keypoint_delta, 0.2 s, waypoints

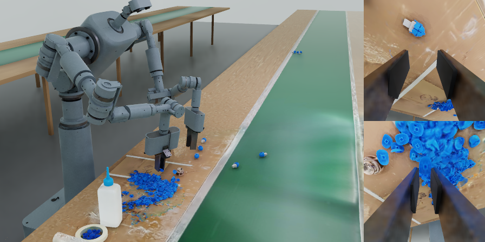R -96 790 1589, -11 98 15, -79 0 -61, 16. L 45 788 1816, -10 99 -10, 36 -6 -93, 40. Camera 865, 0 34 94, 100 0 0

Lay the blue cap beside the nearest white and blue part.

R497503498497500497504500502 L501498499504501498487499500
